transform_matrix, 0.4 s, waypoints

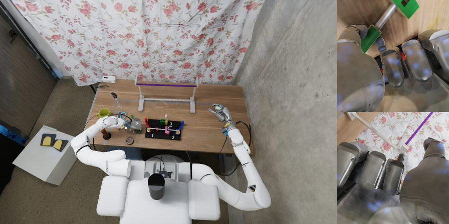R 488 -317 348, 42 86 -28, -82 49 30, 42, tips -65 -135 237, -61 -187 238, -29 -143 139, -8 -144 135, 11 -149 126. L 438 246 15, 21 12 -97, 51 -86 1, 15, tips -60 154 218, -61 180 220, -33 154 124, -12 156 120, 8 162 113. Camera -193 -43 1420, 51 2 -86, 5 -100 0
right matrix: -0.396 -0.818 0.416 0.488 -0.107 0.492 0.864 -0.317 -0.912 0.298 -0.282 0.348; gripper: 0.042; thumb: -0.065 -0.135 0.237; index: -0.061 -0.187 0.238; middle: -0.029 -0.143 0.139; ring: -0.008 -0.144 0.135; little: 0.011 -0.149 0.126
left matrix: 0.835 0.509 0.210 0.438 0.496 -0.861 0.115 0.246 0.240 0.008 -0.971 0.015; gripper: 0.015; thumb: -0.060 0.154 0.218; index: -0.061 0.180 0.220; middle: -0.033 0.154 0.124; ring: -0.012 0.156 0.120; little: 0.008 0.162 0.113

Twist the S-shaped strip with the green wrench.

right matrix: -0.396 -0.818 0.417 0.489 -0.107 0.493 0.864 -0.318 -0.912 0.298 -0.283 0.348; gripper: 0.045; thumb: -0.065 -0.136 0.237; index: -0.061 -0.186 0.238; ring: -0.008 -0.144 0.134
left matrix: 0.833 0.513 0.206 0.436 0.501 -0.858 0.114 0.245 0.235 0.008 -0.972 0.011; gripper: 0.000; thumb: -0.061 0.154 0.219
